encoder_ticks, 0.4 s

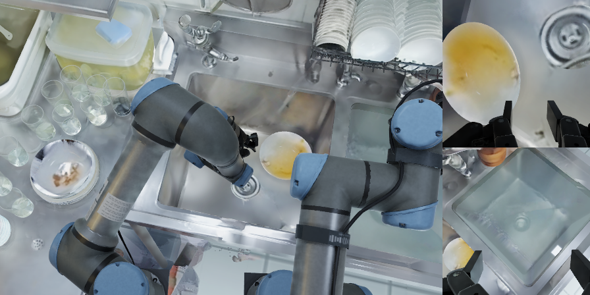R joints -97 -55 -111 -84 69 44, 282 -448 795, 27 -40 -87, -82 -57 0, 88. L joints 57 -28 105 -183 -109 130, 557 -122 154, 5 -41 -91, -22 88 -41, 38. Camera -113 -48 1632, 42 2 -91, 4 -100 0
944,1424,789,1088,2832,2544,88,2695,1726,3241,-34,811,3525,38

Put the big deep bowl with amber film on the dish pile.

944,1424,789,1088,2832,2544,88,2681,1845,3158,-142,772,3529,37
